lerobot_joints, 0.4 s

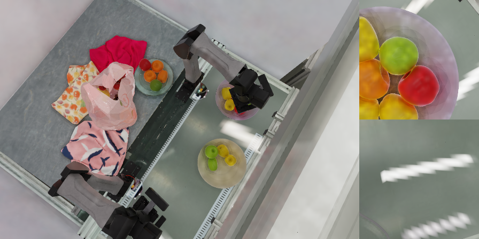R joints 2 63 72 -84 4 -82, 193 -353 202, 25 -6 -97, 96 -10 26, 74. L joints -5 78 72 -69 -15 -54, 254 291 151, 28 23 -93, 77 -64 7, 67. Camera 170 -58 1053, -10 16 -98, 84 55 0
{"right_j1.pos": 1.9, "right_j2.pos": 63.5, "right_j3.pos": 72.1, "right_j4.pos": -83.8, "right_j5.pos": 3.6, "right_j6.pos": -82.0, "right_grip.pos": 100, "left_j1.pos": -5.2, "left_j2.pos": 77.8, "left_j3.pos": 71.8, "left_j4.pos": -68.8, "left_j5.pos": -14.7, "left_j6.pos": -54.0, "left_grip.pos": 91}

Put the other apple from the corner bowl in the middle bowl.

{"right_j1.pos": 1.9, "right_j2.pos": 63.5, "right_j3.pos": 72.1, "right_j4.pos": -83.8, "right_j5.pos": 3.6, "right_j6.pos": -82.0, "right_grip.pos": 100, "left_j1.pos": -0.6, "left_j2.pos": 82.3, "left_j3.pos": 63.2, "left_j4.pos": -55.3, "left_j5.pos": -13.5, "left_j6.pos": -53.2, "left_grip.pos": 100}
